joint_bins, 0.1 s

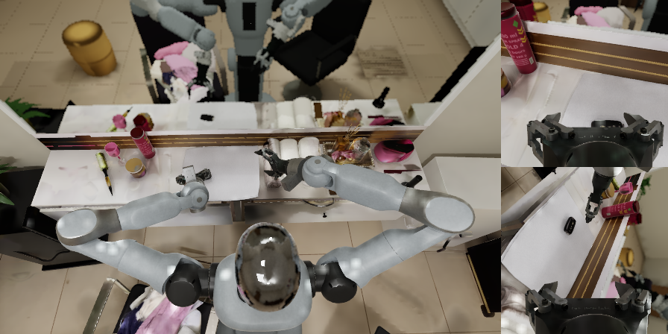R joints -98 -44 75 127 39 -11 -21, 448 -18 261, 51 59 -63, 48 41 78, 91. L joints 121 24 -75 -133 -137 -4 -70, 489 275 116, 70 19 -69, 26 -97 0, 101. Camera -102 38 1234, 48 -2 -88, -3 -100 0

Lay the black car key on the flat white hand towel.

done
